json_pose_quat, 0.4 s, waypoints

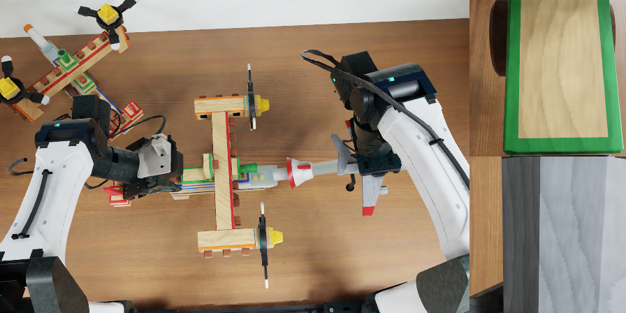R 270 -237 222, -1 -31 -95, -100 -1 2, 34. L 267 139 181, 1 -70 -71, -100 -1 1, 32. Camera 30 27 893, 36 -1 -93, -5 -100 -1
{"right": {"position": [0.270, -0.237, 0.222], "rotation": [0.117, 0.703, -0.694, 0.105], "gripper": 0.034}, "left": {"position": [0.267, 0.139, 0.181], "rotation": [0.267, 0.660, -0.649, 0.268], "gripper": 0.032}}

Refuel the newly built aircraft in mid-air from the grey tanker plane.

{"right": {"position": [0.271, -0.276, 0.237], "rotation": [0.116, 0.693, -0.702, 0.118], "gripper": 0.000}, "left": {"position": [0.266, 0.137, 0.182], "rotation": [0.277, 0.656, -0.647, 0.273], "gripper": 0.000}}
